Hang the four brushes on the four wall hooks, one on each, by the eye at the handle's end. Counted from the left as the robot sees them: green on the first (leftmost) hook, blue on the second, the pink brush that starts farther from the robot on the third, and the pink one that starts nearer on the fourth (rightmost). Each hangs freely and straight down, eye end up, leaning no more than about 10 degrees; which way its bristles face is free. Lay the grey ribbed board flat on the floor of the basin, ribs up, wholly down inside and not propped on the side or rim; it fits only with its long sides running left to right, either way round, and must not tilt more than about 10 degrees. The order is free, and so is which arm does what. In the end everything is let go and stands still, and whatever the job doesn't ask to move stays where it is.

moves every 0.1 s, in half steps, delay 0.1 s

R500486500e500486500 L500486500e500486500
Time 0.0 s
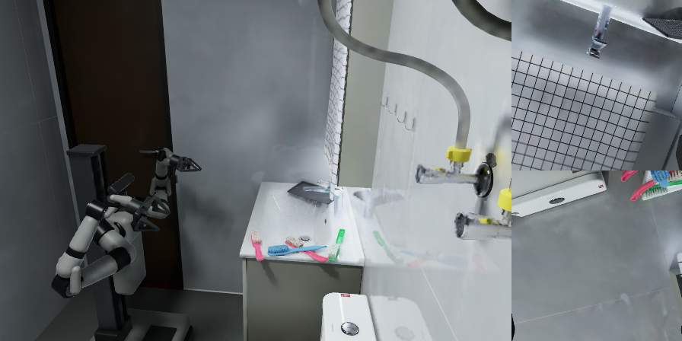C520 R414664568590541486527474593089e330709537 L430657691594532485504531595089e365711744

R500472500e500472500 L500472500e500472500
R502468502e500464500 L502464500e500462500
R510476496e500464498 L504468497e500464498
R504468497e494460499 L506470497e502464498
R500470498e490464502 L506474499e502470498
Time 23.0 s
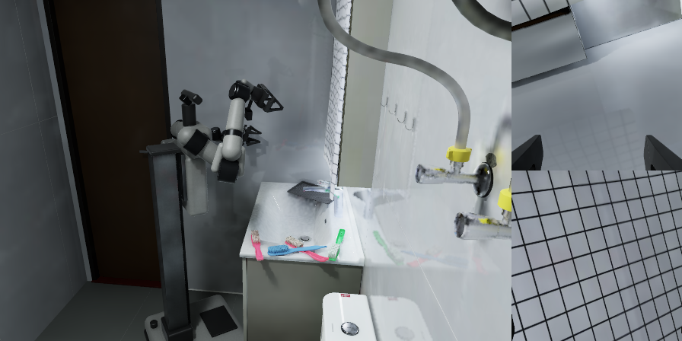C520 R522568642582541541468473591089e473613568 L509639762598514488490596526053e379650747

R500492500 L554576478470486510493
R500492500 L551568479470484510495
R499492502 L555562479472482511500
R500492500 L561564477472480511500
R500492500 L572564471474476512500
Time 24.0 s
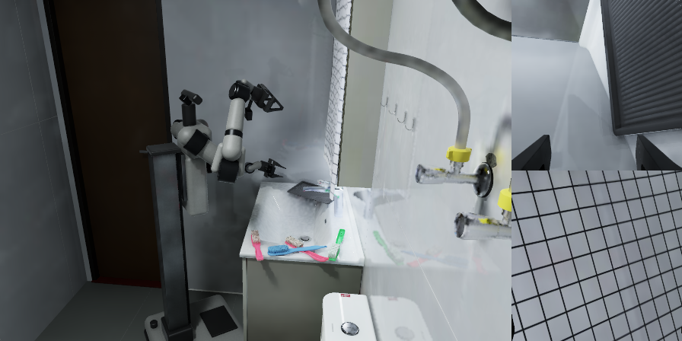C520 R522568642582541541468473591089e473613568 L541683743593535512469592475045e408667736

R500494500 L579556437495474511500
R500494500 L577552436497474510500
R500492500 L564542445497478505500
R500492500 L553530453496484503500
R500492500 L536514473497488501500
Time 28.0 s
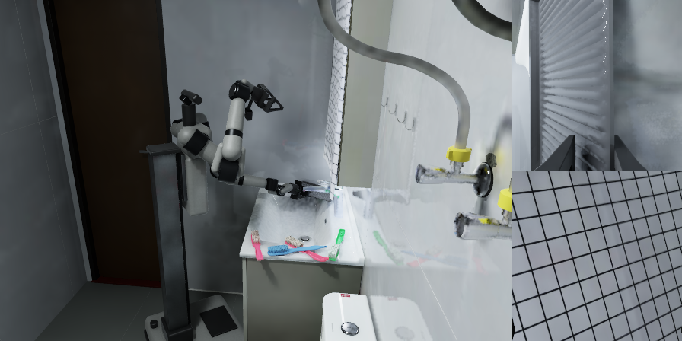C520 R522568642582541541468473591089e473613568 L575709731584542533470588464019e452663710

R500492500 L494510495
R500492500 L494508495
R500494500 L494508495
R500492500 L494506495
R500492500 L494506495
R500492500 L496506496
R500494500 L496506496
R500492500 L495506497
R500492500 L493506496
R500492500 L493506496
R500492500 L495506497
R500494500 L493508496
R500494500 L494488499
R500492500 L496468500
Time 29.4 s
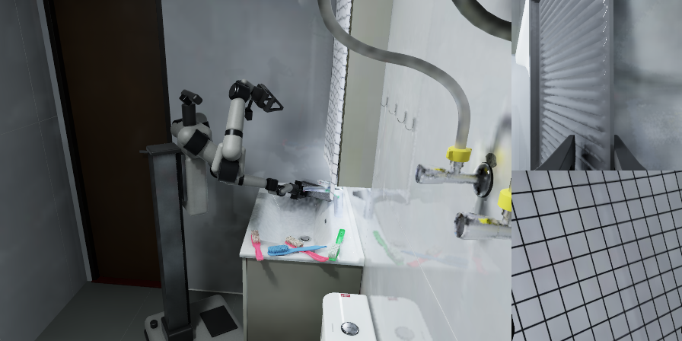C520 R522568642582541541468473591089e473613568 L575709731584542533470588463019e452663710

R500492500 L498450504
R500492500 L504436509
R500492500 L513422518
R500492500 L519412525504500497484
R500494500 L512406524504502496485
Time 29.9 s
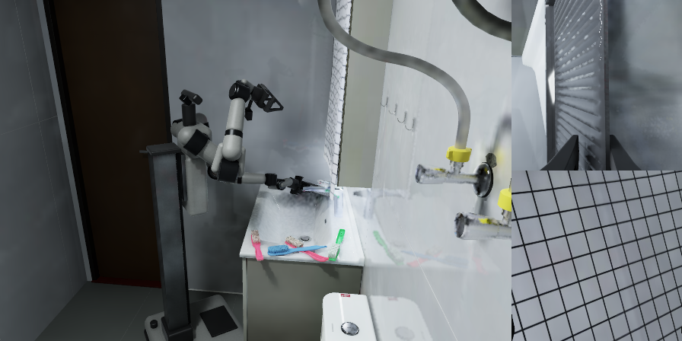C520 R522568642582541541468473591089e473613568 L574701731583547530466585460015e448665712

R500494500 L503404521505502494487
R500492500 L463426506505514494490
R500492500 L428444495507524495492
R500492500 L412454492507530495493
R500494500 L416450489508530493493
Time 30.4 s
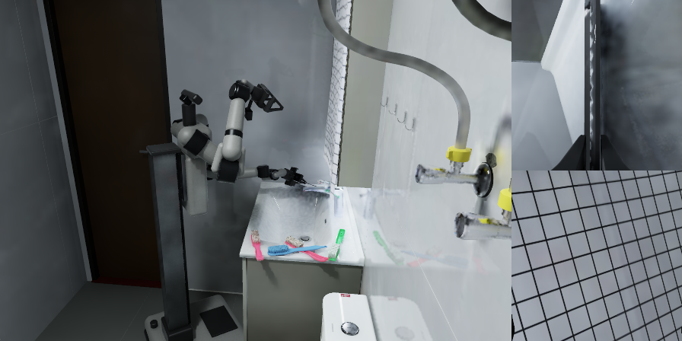C520 R522568642582541541468473591089e473613568 L565691731586548520461585463007e436669721

R500492500 L427452477506532492493
R500492500 L437452473507534490493
R500492500 L453454465506536492493
R500492500 L462454459507536490493
R500492500 L472456448505536489493
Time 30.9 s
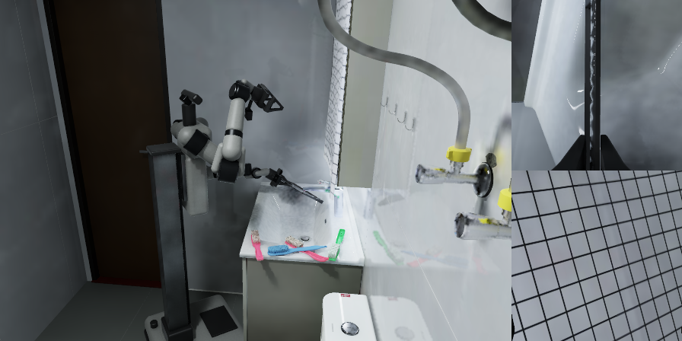C520 R522568642582541541468473591089e473613568 L546692722587549493450584477007e415670732

R500492500 L477458444504536488493
R500494500 L486462444503536490493
R500494500 L490468439502534492493
R500492500 L503476436504530496493
R500492500 L511478434504528497493
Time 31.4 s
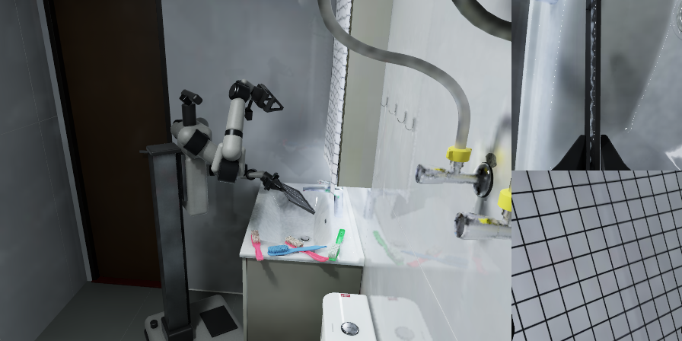C520 R522568642582541541468473591089e473613568 L538695706580551467444582492007e411667736

R500492500 L525478432503524499493
R500494500 L535478430503522499493
R500492500 L544480426503520499493
R500492500 L549484429504516500493
R500492500 L555484440504512500493
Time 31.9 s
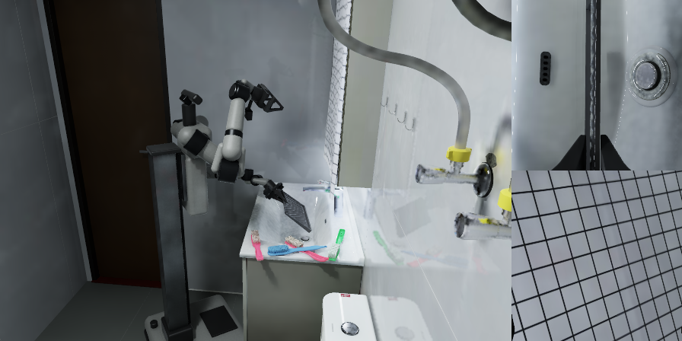C520 R522568642582541541468473591089e473613568 L539705689565559453434575503007e420667733

R500494500 L556482446503512499493
R500494500 L559478463503508495493
R500492500 L561478472504506493493
R500492500 L561478481505504494493
R500492500 L565476486504502491493
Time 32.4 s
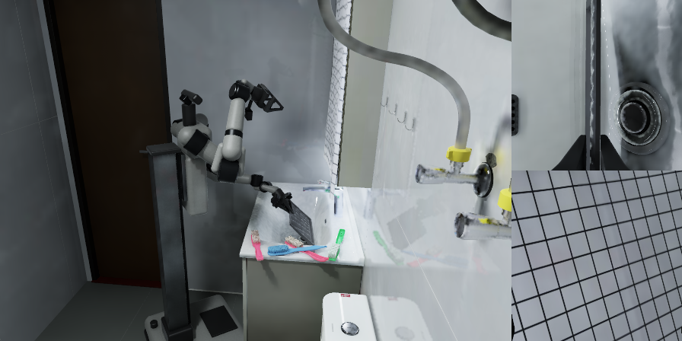C520 R522568642582541541468473591089e473613568 L546714678556565449427568507007e433667726

R500492500 L553462493504500488493
R500492500 L540448500503500486493
R500494500 L532448507504500487493
R500492500 L531450509504500487493
R500492500 L531450509504500487493
R500492500 L530450508504500487493
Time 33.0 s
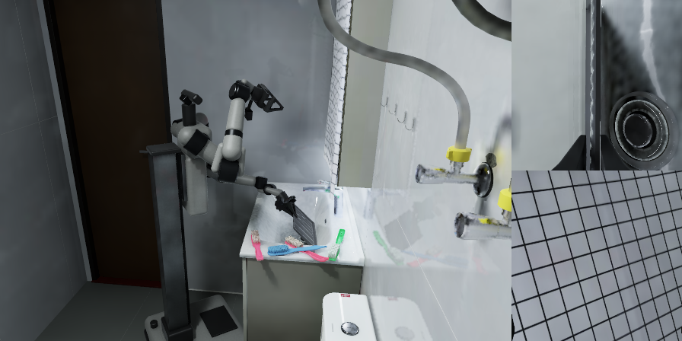C520 R522568642582541541468473591089e473613568 L550716676554566448426567508007e438666723

R500494500 L524456505501500489493
R500492500 L513470502501500494493
R500492500 L504484500
R500492500 L501490498
R500494500 L500492500
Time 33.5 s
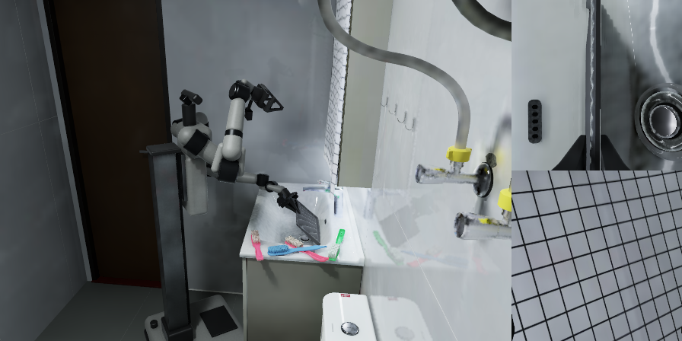C520 R522568642582541541468473591089e473613568 L553711677558564449430571509007e440665724

R500494500 L500492500
R500492500 L500492500
R500492500 L500492500
R500492500 L500492500
R500492500 L500492500
R500492500 L500492500
R500494500 L500492500
R500494500 L500494500
R500492500 L500494500
R500492500 L500502500500500500507
R500492500 L500512500
R500492500 L498520499
R500492500 L496520498
R500494500 L498518499
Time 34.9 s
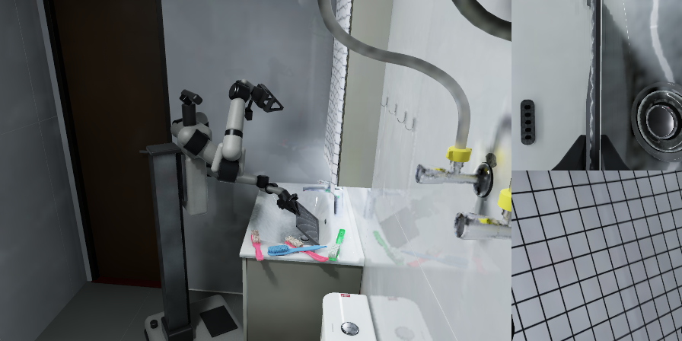C520 R522568642582541541468473591089e473613568 L553714677558564450430571510007e440665723

R500494500 L501518498
R500492500 L498520499498500504500
R500492500 L494520499499500506500
R500492500 L489520499501500512517
R500492500 L481530502502500519517
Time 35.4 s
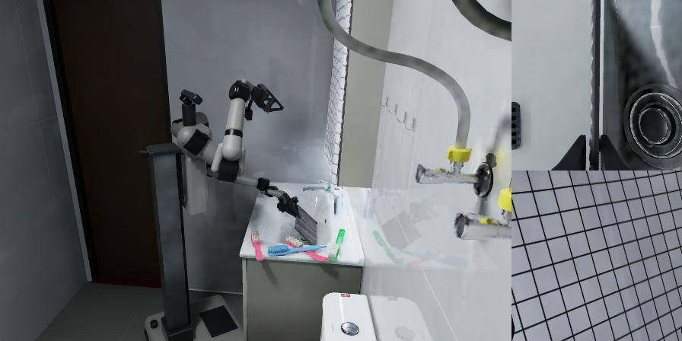C520 R522568642582541541468473591089e473613568 L554718676558564449430571509010e442665722

R500492500 L479534503503500521522
R500494500 L482532504502498523512
R500494500 L484530505502498523516
R500492500 L487528504501498521511
R500492500 L487530504502498519512
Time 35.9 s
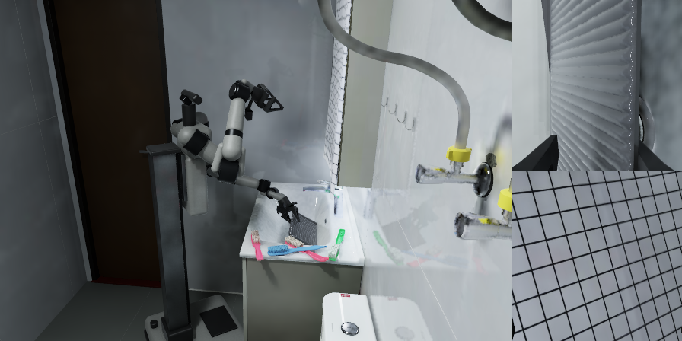C520 R522568642582541541468473591089e473613568 L550726677547574451420559512040e444664720

R500492500 L487532504500498518506
R500492500 L487530503500498518509
R500492500 L488528501500498518506
R500494500 L489524499501500516500
R500494500 L491524500501500516500
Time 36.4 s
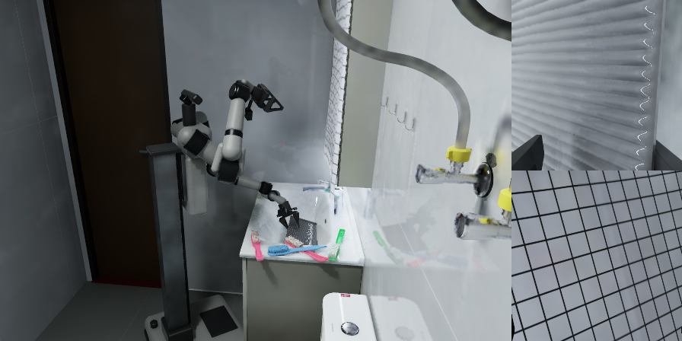C520 R522568642582541541468473591089e473613568 L548734677537580452413548511053e447663718

R500492500 L491522500503500517500
R500492500 L492520498501500516500
R500492500 L495508497500500509500
R500492500 L494500499
R500492500 L494498499
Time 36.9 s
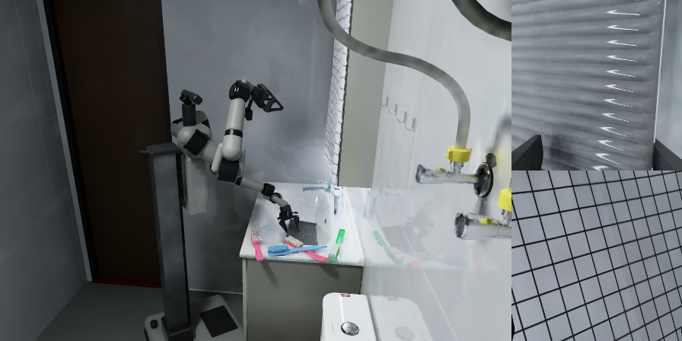C520 R522568642582541541468473591089e473613568 L547739678530583453409539512054e452660716

R500494500 L494498499
R500494500 L494498499
R500492500 L494498499
R500492500 L494498499
R500492500 L495498497
R500492500 L496496498
R500492500 L497496501
R500494500 L498494499
R500494500 L497494501
R500492500 L498494499
R500492500 L502492501
R509498487503500499500 L497484505
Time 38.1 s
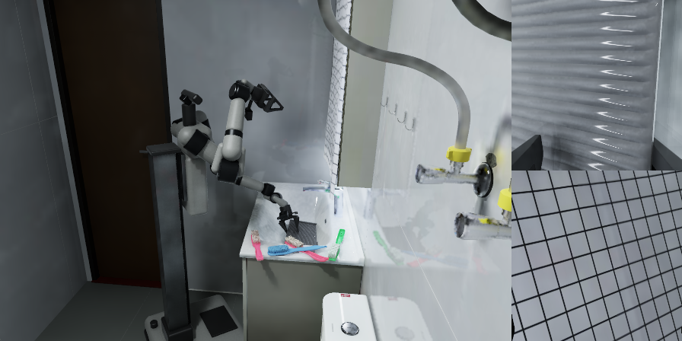C520 R522568642582541541468473591089e473613568 L547739678529584453408538512054e452660716

R520502474507500499500 L493474510
R541520445515500501493 L490466515
R556534423521502502493 L487468518
R562552408533510505492 L481462524
R556560410538514508500e452592507 L479454528
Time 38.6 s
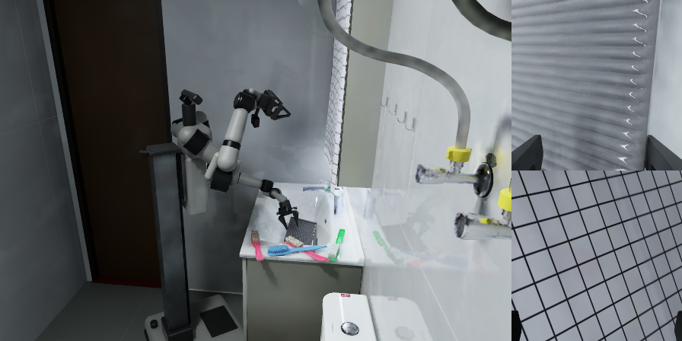C520 R531573631582535545469463587081e466623567 L546733681530583453409539512054e447662720

R548558423542518510494e462590517 L475444532
R537532436545520504500 L471442535
R530516453546522503494 L465438538
R538526461543524508500 L464434540
R533518470540524509494 L463426546
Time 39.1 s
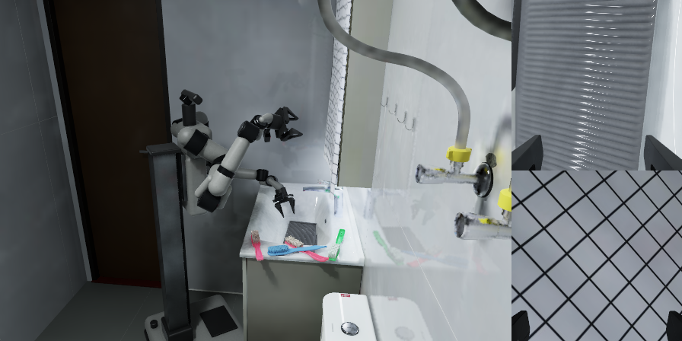C520 R543586615587526542486431571072e455642570 L541717688530583453409540512054e437664729

R532514471539524511500 L463424551
R533512474540524513495 L463420555
R531514478539524515500 L461418552
R531520478538524519494 L460416554
R530528479536522522500 L461418552
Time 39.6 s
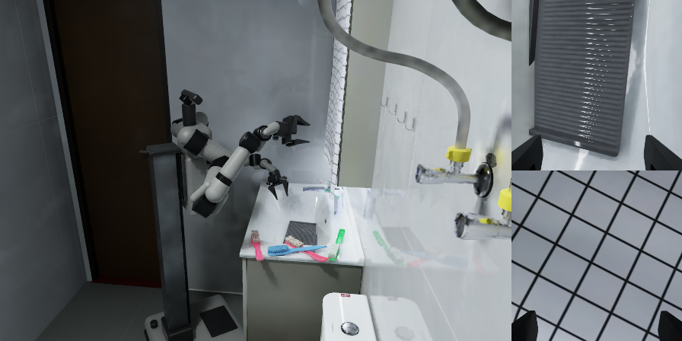C520 R551591608592523531508410543063e451648572 L533697700530583453409540512054e427661740

R528538480536520527494 L462418553
R526542484536518527500 L461416550
R523550485535516529494 L463412551e472442555
R521554486536514531500 L464414549e472428560
R519562485536516531494 L479444537
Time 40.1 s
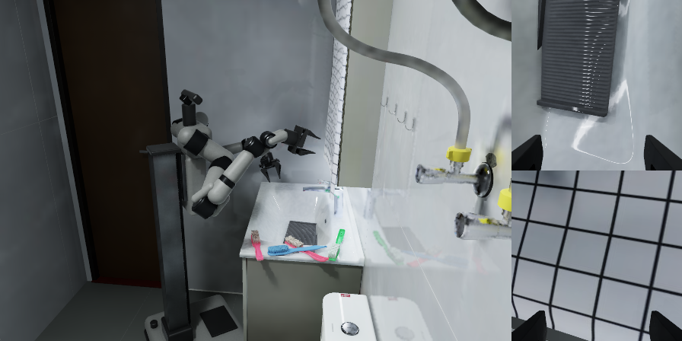C520 R558601603591533524531406513054e451650573 L524679710529583452409539512054e420655749

R516566486534516530500e495488493 L495474520
R511572488534516530494e489488495 L496494498e498466517
R512576486534516531500 L496496496e499462520
R511578483536520527500 L498494504
R508578479537522523500 L503492508
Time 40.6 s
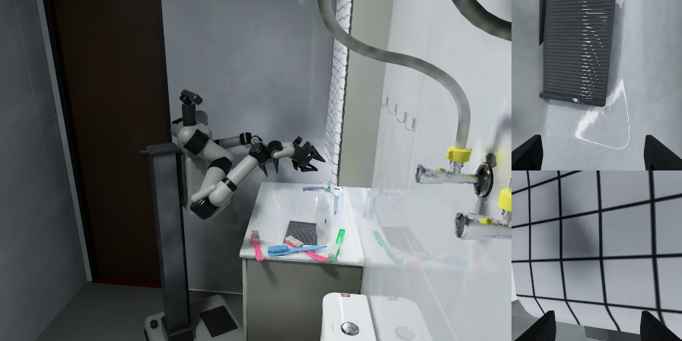C520 R562622598583551523556421476045e450650572 L521673714529583453409539513054e418646756

R503584477537526521500 L501496503
R502586479535528520500 L501494503e502466514
R498588481535528520500 L500492500e501464516
R497590483534530517500 L499492502
R496590487532532516500 L498494499
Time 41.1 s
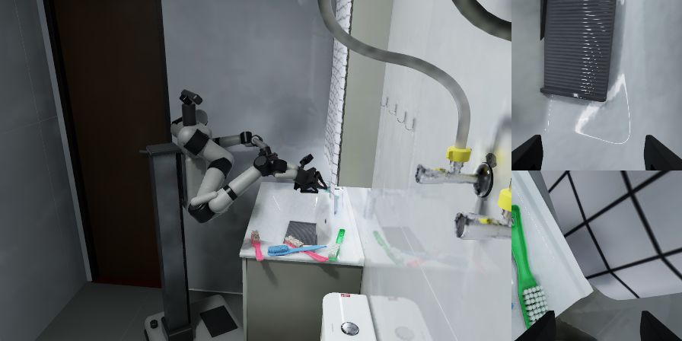C520 R563643592578559521559442444045e447655575 L522673715529584453409539512054e418643757

R494588490531534518500 L499494497
R495584493529534517500e504516520 L499494497
R495586497529534519500e506518523 L499494497e502474510
R494588499528536521500 L500494500e502474510
R494584499526538520500 L502490505
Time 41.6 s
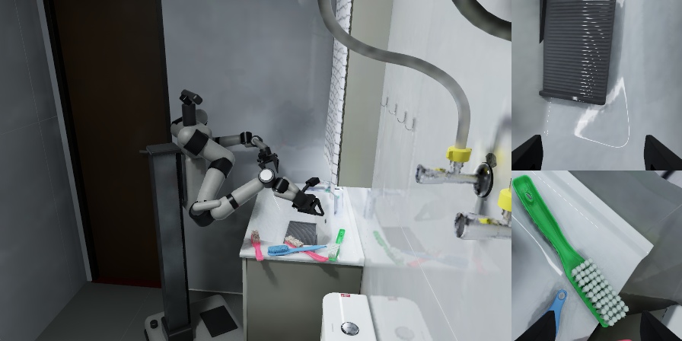C520 R562671590572568514543471415045e447663582 L521673714529583453408538512054e418642758

R496574504525536517500 L501490503
R496570507526536515500 L500492500
R496556507522532513500 L500492500
R496544509520528510500 L500492500
R500522504511520505500 L500492500
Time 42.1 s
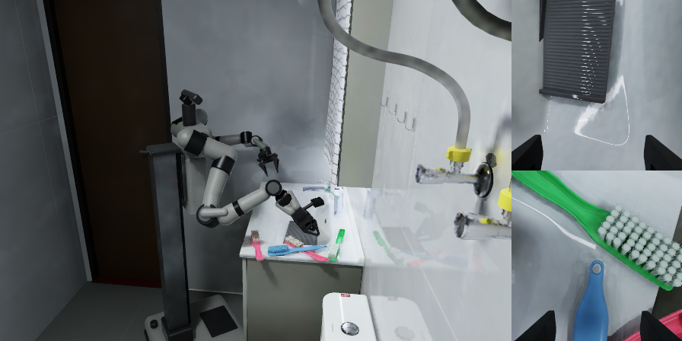C520 R560691592565575509519495402045e452671594 L521673715529583453408538512054e418641759

R498514504507512504500e505500516 L500494500
R500502500504506502500e503492499 L500494500
R500496500 L500494500
R499492497 L499492497
R499492497 L499494497
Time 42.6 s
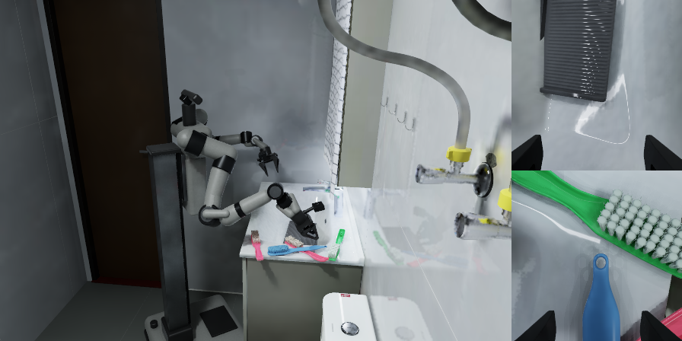C520 R560694593564577507511500401045e453673598 L522673715529583453408539512054e418641759

R500492500 L499494497
R500492500 L500492500
R500492500 L500492500
R500492500 L500492500
R501492498 L500492500
R500492500 L500492500
R500492500 L500492500
R500494500 L500492500
R500494500 L500492500
R500516500 L500492500
R499538497 L500492500
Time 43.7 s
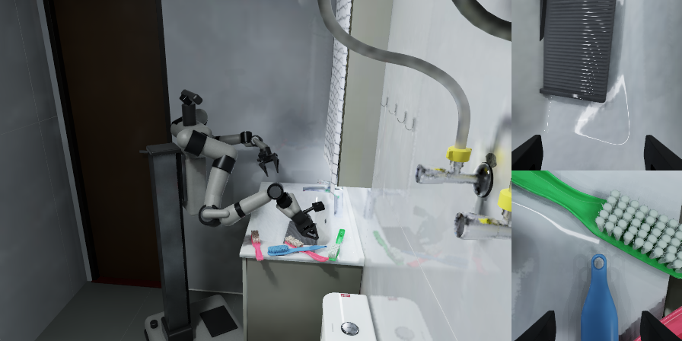C520 R560694592564576507511500401045e453673598 L522673715529583453408538512054e418641759

R498552499 L500492500
R496552496 L500492500
R498538495 L500492500
R498532495 L500492500
R499522497 L500492500
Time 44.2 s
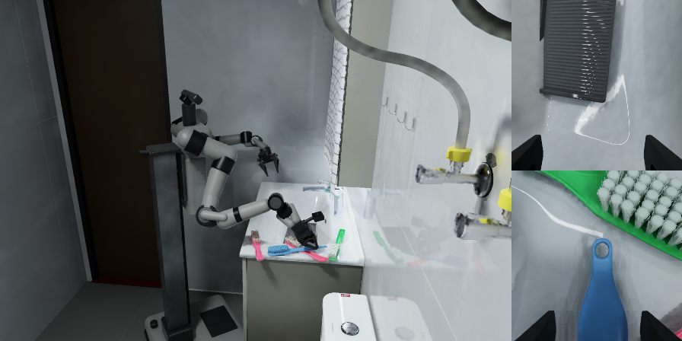C520 R560705593564576508511501401045e450674600 L522673715529583453408538512054e418641759

R499514497 L500492500
R500504496498500499460e496490494 L500492500
R497500496497500501460e497490492 L500494500
R495502497499500502470 L500494500
R496500500499500502476 L500494500
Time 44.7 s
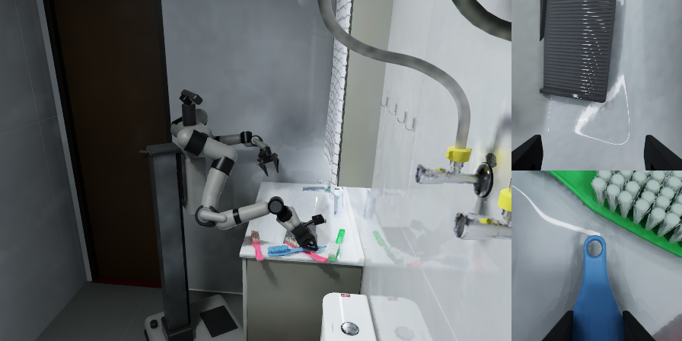C520 R561708592565576507511500401025e449674599 L522673715529583453408538512054e418640759

R496500500499500502476 L500494500
R496500500499500502476 L500492500
R496500500 L500492500
R496500500 L500492500
R496500500 L500492500
L500494500
L500494500
L500494500
L500492500
R496498500 L500492500
L500494500
L500492500
L500494500
L500494500
L500492500
R496490500 L500492500
R496482500 L500492500
R492462498 L500492500
R494442499 L500494500
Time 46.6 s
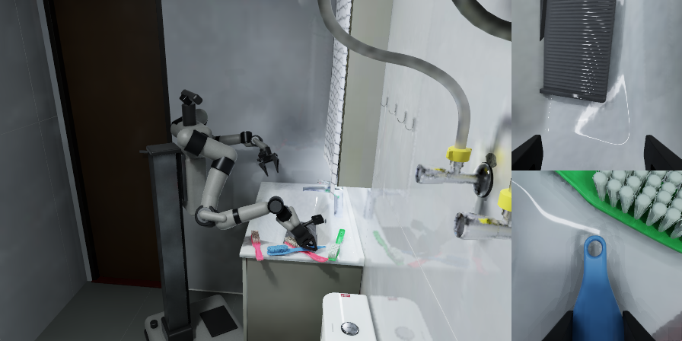C520 R560708592563577507511500401025e449674599 L522673715529583453408538512054e418640759

R499418497 L500492500
R504404497502496492490 L500492500
R511394483498498486490 L500494500
R513394478496500485490 L500492500
R521386468496504480490 L500492500
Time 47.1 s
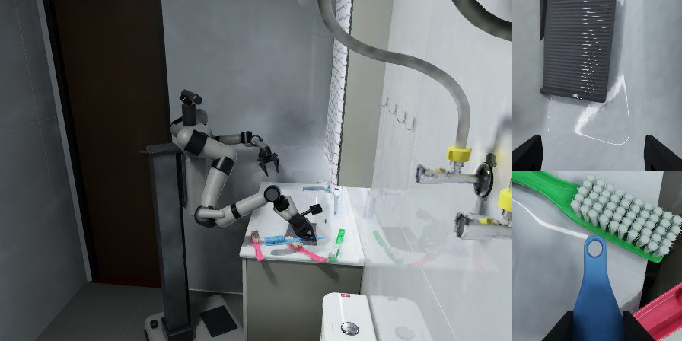C520 R557693587566575504509498400025e450672596 L522673715529583453408538512054e418640759

R529374465496504476490 L500494500
R534368463495504475490e532470476 L500494500
R537366467495504475490e538468474 L500492500
R539364463496506473490 L500492500
R537366463497506474490 L500492500
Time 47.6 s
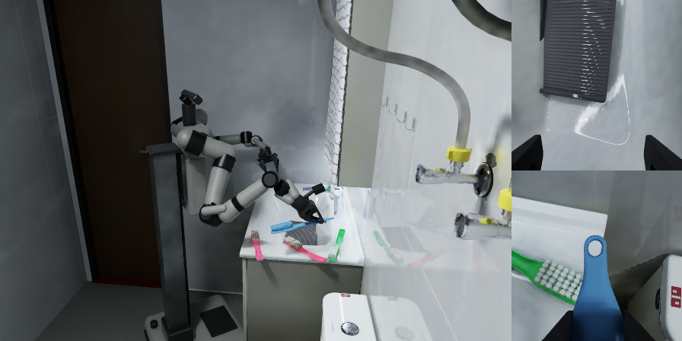C520 R564667576578562497503492400025e456668592 L522673715529583453408538512054e418640759

R539366468497506474490 L500494500
R539362471497504474490 L500494500
R539360472498504477490 L500492500
R535358471498506477490 L500492500
R535356471498506477490 L500492500
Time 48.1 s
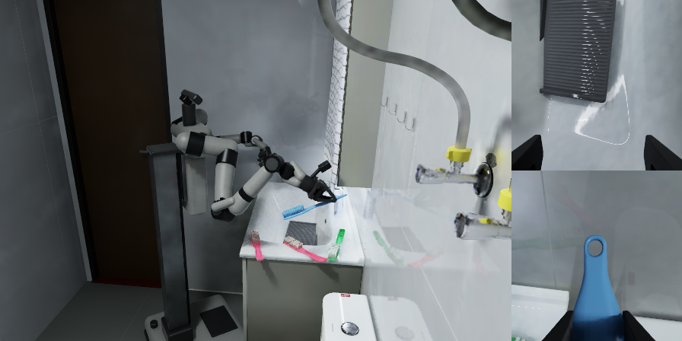C520 R572639567588547491494490401025e468661589 L522673715529583453408538512054e418640759

R532356467498506477490e554438478 L500492500
R530356463498510477490e554432478 L500492500
R529354465498510477490 L500492500
R530352468500508478490 L500494500
R530352468501508480490 L500494500
